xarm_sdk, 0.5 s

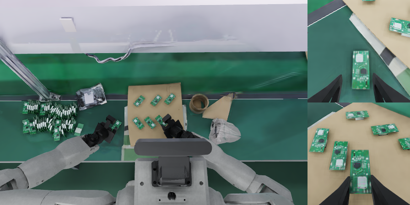R 428 -6 53, 58 53 -62, 68 -73 1, 31. L 408 278 41, 58 -31 -76, -54 -84 -6, 47. Camera 32 43 1345, 37 1 -93, 1 -100 0
right.set_servo_cartesian([428.0, -5.7, 52.8, 179.3, -51.5, 43.4])
right.set_gripper_position(295)
left.set_servo_cartesian([408.4, 277.8, 41.1, -175.5, -40.8, -35.4])
left.set_gripper_position(445)

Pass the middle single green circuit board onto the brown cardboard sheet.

right.set_servo_cartesian([428.0, -6.5, 49.6, 179.4, -51.4, 42.7])
right.set_gripper_position(169)
left.set_servo_cartesian([408.3, 277.6, 41.1, -175.5, -40.8, -35.4])
left.set_gripper_position(452)
